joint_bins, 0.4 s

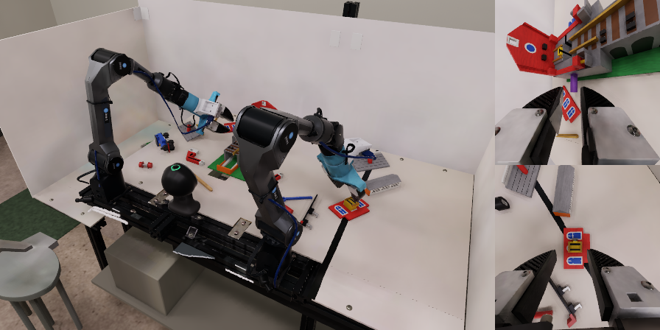R joints -13 69 -36 -14 34 29, 264 -378 221, 41 -23 -88, -49 -87 0, 55. L joints -9 101 -53 95 -27 -10, 429 125 222, 58 -53 -63, -73 2 -68, 28. Camera -543 -509 840, 71 40 -57, 49 -87 0

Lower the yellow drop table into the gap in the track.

128 128 128 128 127 128 148 128 128 128 128 128 128 78
